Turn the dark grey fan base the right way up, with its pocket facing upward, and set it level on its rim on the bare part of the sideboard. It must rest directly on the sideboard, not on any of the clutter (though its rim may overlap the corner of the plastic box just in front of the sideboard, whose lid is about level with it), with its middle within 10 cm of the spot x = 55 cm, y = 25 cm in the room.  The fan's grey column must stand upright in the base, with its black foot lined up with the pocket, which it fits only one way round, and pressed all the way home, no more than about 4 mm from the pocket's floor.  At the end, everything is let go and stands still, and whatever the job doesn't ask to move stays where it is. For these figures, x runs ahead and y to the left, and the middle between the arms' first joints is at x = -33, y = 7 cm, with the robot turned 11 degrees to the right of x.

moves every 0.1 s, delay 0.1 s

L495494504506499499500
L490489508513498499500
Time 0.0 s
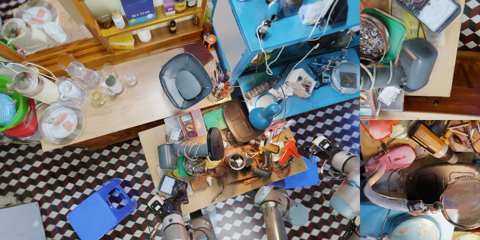C580 R642722260484588545405499468087 L488721209484588546406500467088

L486484511519497498500
L483480513523497498500
L481479514525496498500
L481478514525496499500
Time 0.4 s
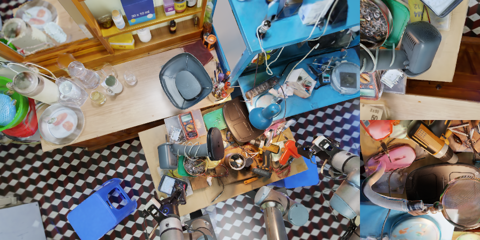C580 R642722260484588545405499468087 L484717212484579559406507465088

L481478514526496499500
L481478513526497499500
L481478513526497499500
L482478512526497499500
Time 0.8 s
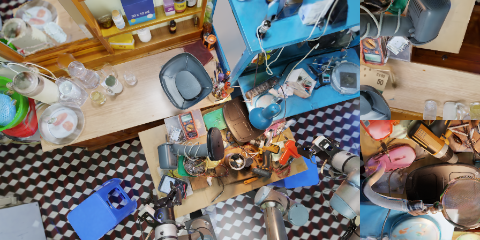C580 R642722260484588545405499468087 L480711215483565574408516465088

L482479512526497500500
L482480512526497500500
L483480512526497500500
L483480511526498501500
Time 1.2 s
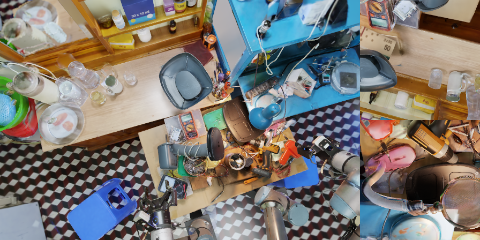C580 R642722260484588545405499468087 L476707218481550585409523466088

L484481511526498501500
L484481510526498501500
L485482510526498501500
L485482509526498502500
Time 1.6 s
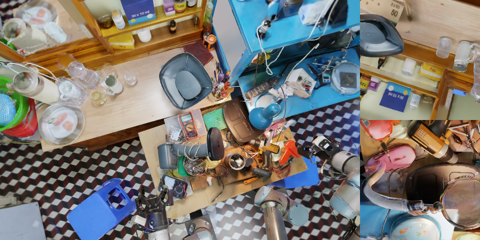C580 R642722260484588545405499468087 L472702221479530593409529470088

L485483509526498502500
L486483509526498502500
L486484508526498503500
L487484508526499503500
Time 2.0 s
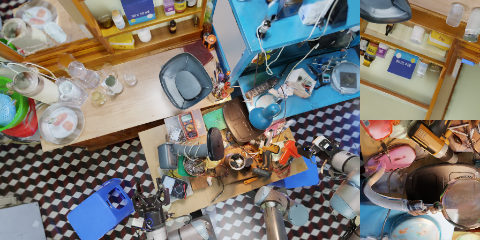C580 R642722260484588545405499468087 L468697224477506597409534476088

L487485507525499503500
L488485507525499504500
L488486507525499504500
L488486507525499504500
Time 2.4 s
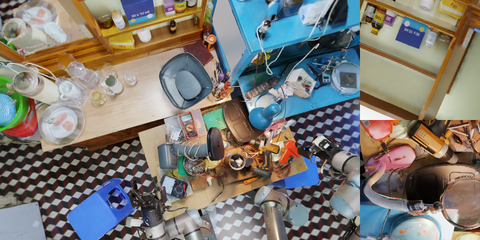C580 R642722260484588545405499468087 L465693226476487596408536482088

L489486506526499505500
L489486506526499505500
L489487505526499506500
L490487505525499506500
